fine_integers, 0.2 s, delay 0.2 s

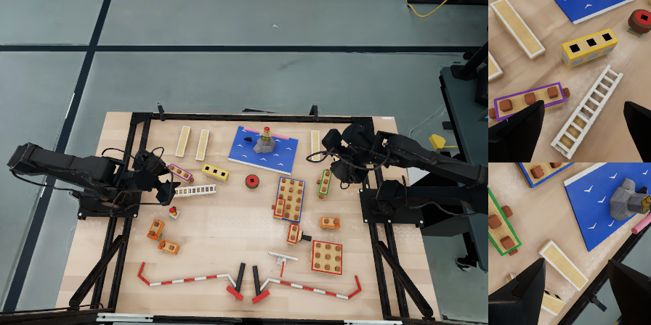R 119 -256 167, 32 45 -84, 50 67 55, 44. L 48 263 138, 38 -58 -72, -73 -66 15, 59. Camera -307 13 1034, 42 1 -91, 2 -100 0
11940,-25557,16690,9042,27077,8162,4396,4799,26326,13846,23847,-9746,8586,5928

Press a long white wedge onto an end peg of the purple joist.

14098,-26203,15765,7241,27677,6125,4370,5225,26699,13338,24897,-9243,8247,5916
